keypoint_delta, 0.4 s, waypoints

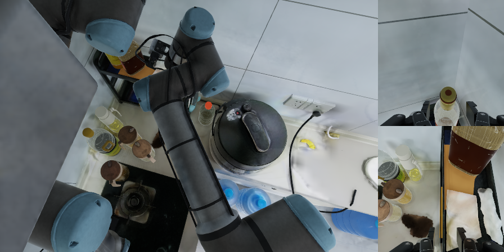R -79 657 391, -32 94 9, 28 1 96, 35. L -263 460 491, -59 71 38, 54 0 84, 57. Camera 1020, 0 95 31, 100 0 0

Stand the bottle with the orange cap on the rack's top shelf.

R503491499499499496502499504 L505496498497500496502500504
